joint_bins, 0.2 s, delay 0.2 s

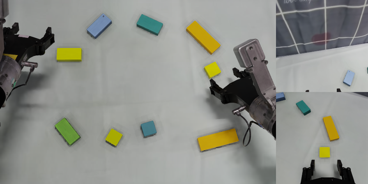R joints -19 35 -9 -123 28 50 3, 378 -186 58, 62 31 -72, 45 -89 0, 53. L joints 8 20 0 -125 -26 62 9, 458 239 146, 79 -10 -61, -14 -99 -2, 64. Camera 149 2 865, 24 2 -97, 0 -100 -2

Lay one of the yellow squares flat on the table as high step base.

145 120 116 145 125 133 126 189 129 164 131 133 120 117 90 189
